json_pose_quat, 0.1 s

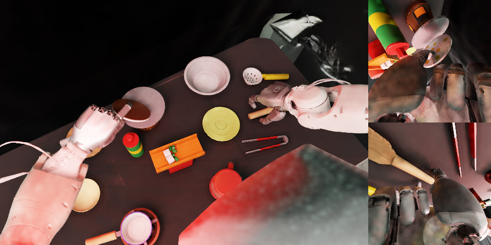R 402 -340 15, 2 6 -100, -98 18 -1, 44, tips -48 -71 200, -43 -121 199, -23 -78 100, -3 -80 92, 15 -86 82. L 559 61 159, 46 -62 -63, 31 -55 77, 5, tips -37 93 188, -37 106 190, -19 78 98, 0 79 92, 19 85 82. Camera 203 79 817, 34 -20 -92, -51 -86 0
{"right": {"position": [0.402, -0.340, 0.015], "rotation": [0.027, -0.639, 0.769, 0.019], "gripper": 0.044, "thumb": [-0.048, -0.071, 0.200], "index": [-0.043, -0.121, 0.199], "middle": [-0.023, -0.078, 0.100], "ring": [-0.003, -0.080, 0.092], "little": [0.015, -0.086, 0.082]}, "left": {"position": [0.559, 0.061, 0.159], "rotation": [0.402, 0.868, 0.248, 0.151], "gripper": 0.005, "thumb": [-0.037, 0.093, 0.188], "index": [-0.037, 0.106, 0.190], "middle": [-0.019, 0.078, 0.098], "ring": [0.000, 0.079, 0.092], "little": [0.019, 0.085, 0.082]}}

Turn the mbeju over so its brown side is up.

{"right": {"position": [0.402, -0.340, 0.016], "rotation": [0.027, -0.639, 0.768, 0.019], "gripper": 0.046}, "left": {"position": [0.561, 0.074, 0.149], "rotation": [0.444, 0.831, 0.284, 0.181], "ring": [0.001, 0.079, 0.092]}}
